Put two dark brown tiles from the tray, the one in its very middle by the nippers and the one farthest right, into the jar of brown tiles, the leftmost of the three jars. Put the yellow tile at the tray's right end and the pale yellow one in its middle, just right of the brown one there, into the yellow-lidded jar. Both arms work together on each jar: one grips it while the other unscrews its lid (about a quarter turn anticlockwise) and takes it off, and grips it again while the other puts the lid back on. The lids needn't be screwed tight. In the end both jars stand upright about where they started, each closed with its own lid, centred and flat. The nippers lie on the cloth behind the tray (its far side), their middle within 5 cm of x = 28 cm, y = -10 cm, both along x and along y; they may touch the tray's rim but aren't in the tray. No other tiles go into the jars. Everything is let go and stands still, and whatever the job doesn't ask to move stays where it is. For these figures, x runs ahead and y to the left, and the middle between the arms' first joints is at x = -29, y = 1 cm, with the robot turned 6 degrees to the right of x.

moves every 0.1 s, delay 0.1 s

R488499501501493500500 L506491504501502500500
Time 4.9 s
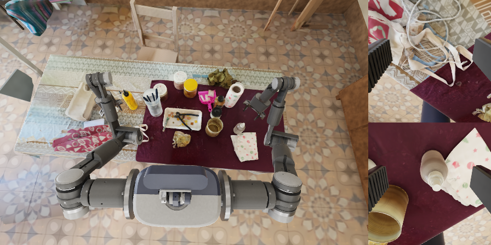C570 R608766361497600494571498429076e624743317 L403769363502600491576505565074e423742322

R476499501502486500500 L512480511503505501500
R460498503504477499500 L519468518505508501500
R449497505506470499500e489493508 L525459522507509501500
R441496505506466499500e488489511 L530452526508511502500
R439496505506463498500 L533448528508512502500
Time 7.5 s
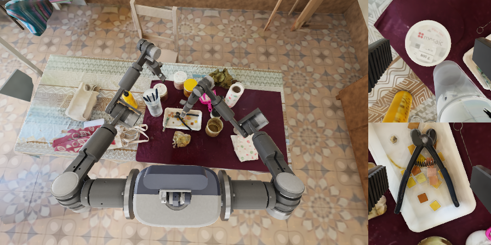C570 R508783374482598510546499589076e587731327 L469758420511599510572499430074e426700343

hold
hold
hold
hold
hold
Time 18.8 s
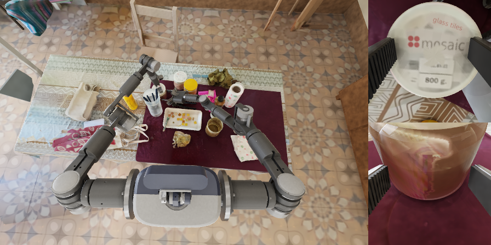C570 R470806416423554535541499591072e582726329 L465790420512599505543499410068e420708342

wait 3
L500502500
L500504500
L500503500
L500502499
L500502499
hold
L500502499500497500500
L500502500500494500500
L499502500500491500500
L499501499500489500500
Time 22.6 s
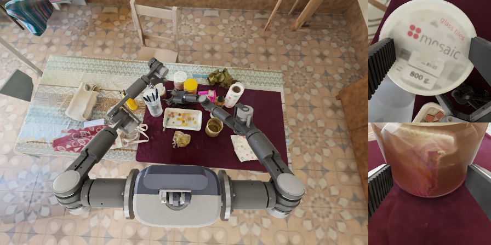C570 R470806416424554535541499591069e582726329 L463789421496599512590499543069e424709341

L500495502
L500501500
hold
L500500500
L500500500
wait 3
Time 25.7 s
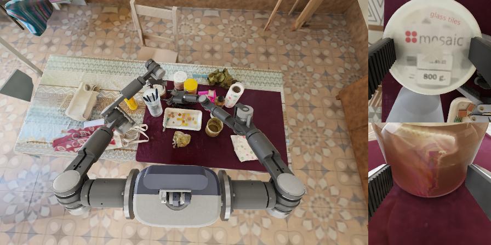C570 R470806416424554535541499591069e582726329 L463790421500599514600500505069e418711342

L499502499500486500500
L500502498499484500500
L501502498499483500500
L501501498500483500500
L501501498500487500500
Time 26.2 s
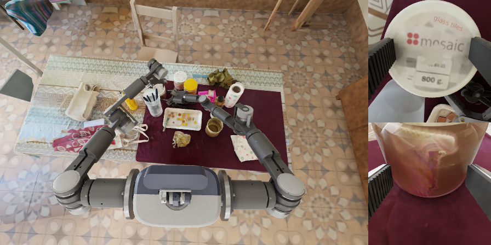C570 R470806416424554535541499591069e582726329 L462790422495599514594500533069e421709342

L501501499499491500500
L500491499499496500500
L500480498
L500486501
L500497502
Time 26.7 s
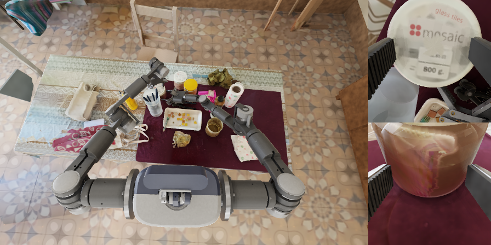C570 R470806416424554535541499591069e582726329 L462787420494599512590501543069e423707342

hold
hold
hold
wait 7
L501498501500507502463
L502496502500514503463
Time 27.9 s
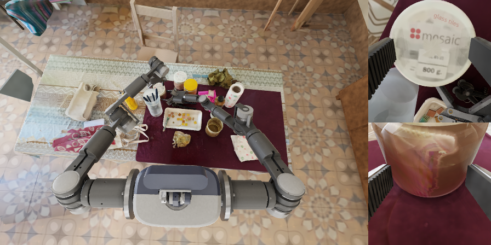C570 R470806416424554535541499591069e582726329 L462786421494599512591501541063e423706342

L504494503500522505474
L505493504500528507494
L505492504500531508505
L506491505499534508500
L506491504499535508500
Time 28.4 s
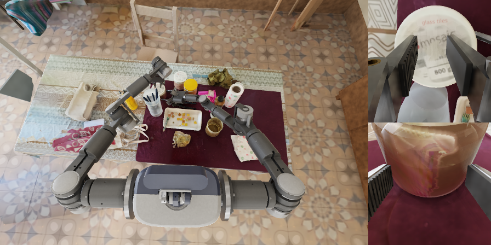C570 R470806416424554535541499591069e582726329 L463784422489598515599511499029e425704343

L506491503500534509500
L505493502500534509500e499511498
L506494501500535508500e497515497
L515497489507529512500
L516496482515524518500
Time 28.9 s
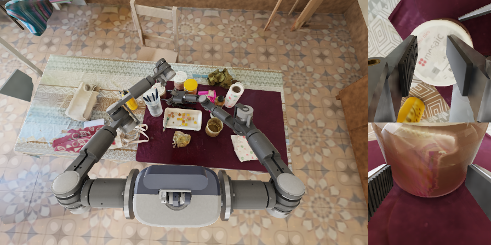C570 R470806416424554535541499591069e582726329 L468778423485595526569529434029e426707341

L517505474518523520500
L515509469520520520500e503569469
L505516470522507519500e524587447
L500528468524494514500
L502529474518494510500
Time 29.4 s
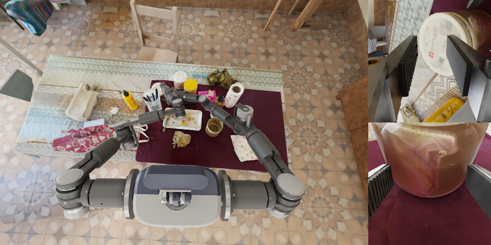C570 R470806416424554535541499591069e582726329 L470777414464565567531576443029e426736328

L500527481511496508500
L498522492505498504500
L500526494
L498515499e507513481
L498508501e509513480
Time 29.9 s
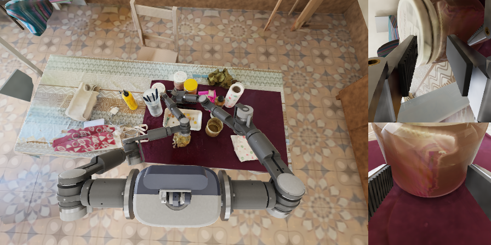C570 R470806416424554535541499591069e582726329 L469789408455550574526587457029e434751313

L498506500
L497497504
L498496503
Le503503495
Le504503494
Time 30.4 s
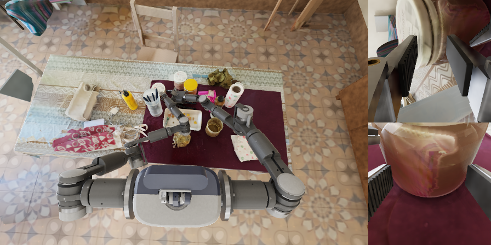C570 R470806416424554535541499591069e582726329 L468789409455550574526587457029e436753309

L501502499
hold
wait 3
L500499503
L499498507501500500500
L498496506
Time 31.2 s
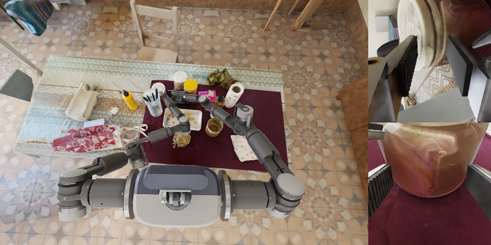C570 R470806416424554535541499591069e582726329 L468790409455550574526586457029e436754308

L497495504e504500497
L498495504e505501497
L499496502
L499494502
L499493502
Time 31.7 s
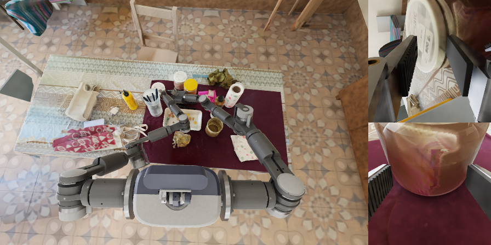C570 R470806416424554535541499591069e582726329 L467787412455550574526587458029e437753308

L499493502
L499493501
L500496501
hold
hold
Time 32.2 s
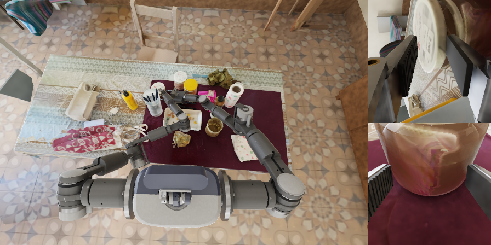C570 R470806416424554535541499591069e582726329 L467784412455550574526587458029e437753308

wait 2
L499498501
L498496502499499501500
L498495502
L499494503
L498498504
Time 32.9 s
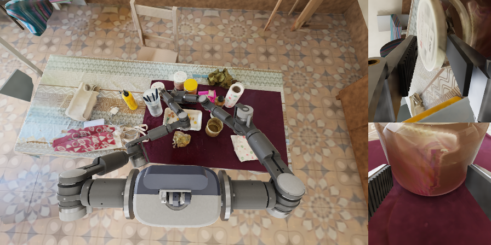C570 R470806416424554535541499591069e582726329 L467783413454550573526587457029e437752309

L498502504
L497504504
L496505505
L496506505
L496506505
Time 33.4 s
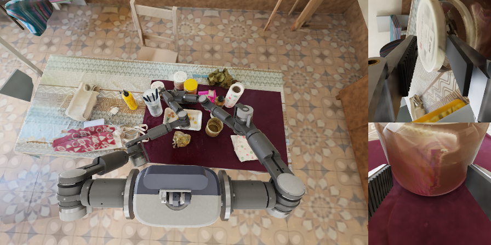C570 R470806416424554535541499591069e582726329 L466784415454550573526586457029e437751310

L497504504
L498503502
L499502501
hold
hold
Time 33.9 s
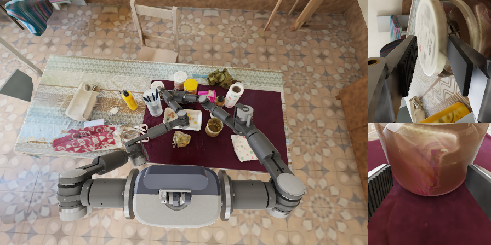C570 R470806416424554535541499591069e582726329 L465785417454550573526587457029e437751310

hold
L499500500500500500478
L500498500500500500478
L499495501500500500487
L499492501
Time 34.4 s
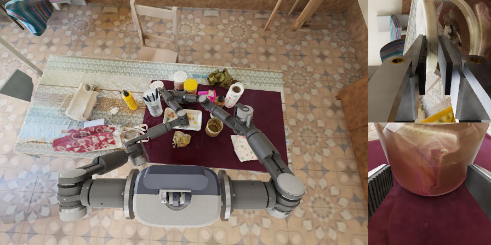C570 R470806416424554535541499591069e582726329 L465785417454550573526587457011e436751311

L497490504503501501500
L494488506506501502500
L498489499509500505500
L505490491511500507500
L507493490509501506500
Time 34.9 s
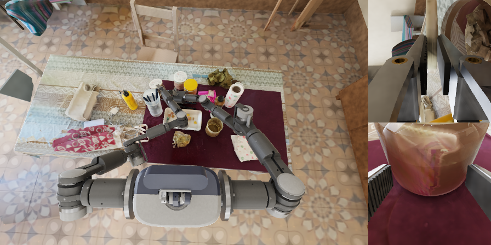C570 R470806416424554535541499591069e582726329 L463778418452539579522592467009e435752310

L506495492507500505500e508508486
L503498495504500503500e508506489
L502504496
hold
hold
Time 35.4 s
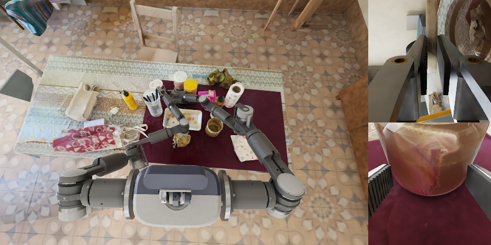C570 R470806416424554535541499591069e583726329 L464777415450529581515596475009e437754307

hold
R509492496500500500506 L504490505
R517485492500500500506 L508481511
R533484482499499495505 L511473518495501497500
R545485474497499491500e559452523 L513470524491501495500
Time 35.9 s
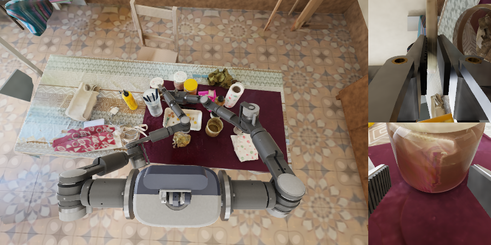C570 R472803413423553535541500591072e590725331 L466774417450529582516596475009e438753308

R553488468497497486500e545430523 L512469530483503489500
R556491464496497483500 L510471532475505485500
R556492462496497481500 L504474530473504483500
R554492463495497481500 L498475528473504483500
R552491462495497482500e493428499 L483481522474510487500
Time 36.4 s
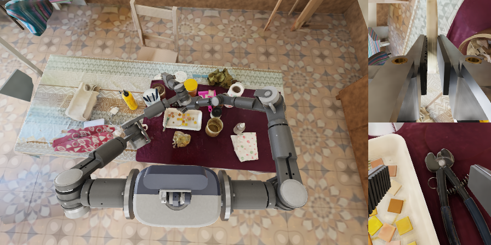C570 R501799392441576526540501591073e609684341 L472765430468574559532567433009e436725331

R552491462495498482500e493437494 L470486518476516491500e464447529
R546491466496497484500 L462496511480515492500e460457523
R539492471496497487500 L454497508484514495500
R528495479497499491500 L466500505488510496500
R519496487498500494500 L477500503492505497500
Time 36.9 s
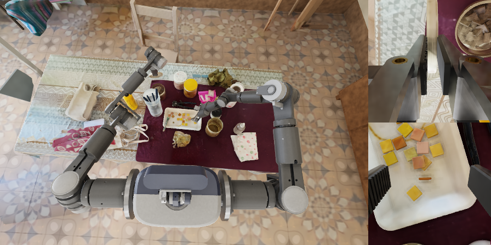C570 R524796373463592515537500593073e605657339 L460764434493595529516530406009e424703343

R509498493499499497500 L489499501497503499500
R502499499 L496498501
hold
hold
hold
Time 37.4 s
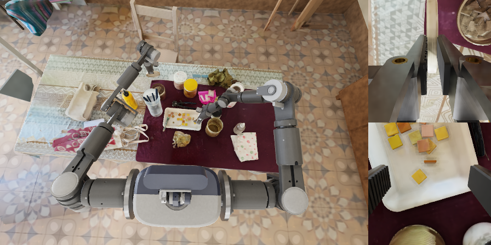C570 R528795369468594513537500593073e604654338 L455763436497597524511524404009e422697345

R494509503500500499462
R489519506500500499462
R488522503500500499473
R491522501500500499493
R494519500500500500505e499522505
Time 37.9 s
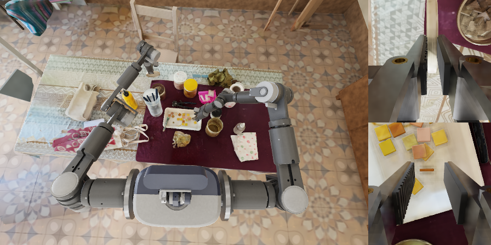C570 R525802372469594514537498593031e600659340 L455763436497597524511524404009e422697345

R498518499e504521504
R498516499
R500515499
R499508499
R500503499
